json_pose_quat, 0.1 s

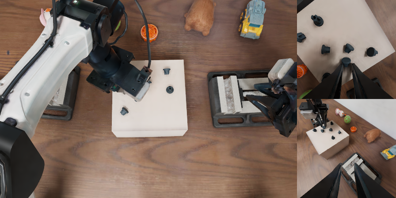R 313 -216 203, 50 62 -61, 78 -63 0, 27. L 348 66 117, -19 -29 -94, -85 53 1, 21. Camera 151 -2 712, 27 1 -96, 3 -100 -1
{"right": {"position": [0.313, -0.216, 0.203], "rotation": [0.191, -0.811, -0.387, -0.396], "gripper": 0.027}, "left": {"position": [0.348, 0.066, 0.117], "rotation": [0.156, 0.480, -0.859, 0.081], "gripper": 0.021}}

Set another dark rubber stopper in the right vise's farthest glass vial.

{"right": {"rotation": [0.192, -0.810, -0.387, -0.396]}, "left": {"position": [0.350, 0.065, 0.117], "rotation": [0.151, 0.484, -0.857, 0.085], "gripper": 0.022}}
